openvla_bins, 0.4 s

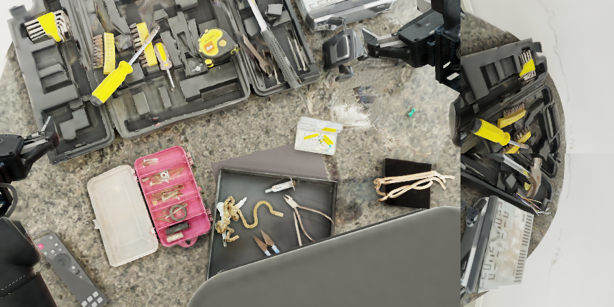R 267 -237 810, -43 -57 70, 85 -52 10, 107. L -348 -60 787, 3 -69 73, 100 0 -4, 107. Camera 903, 0 -19 -98

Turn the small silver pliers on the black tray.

115 158 122 120 135 122 239 128 128 128 128 128 128 255
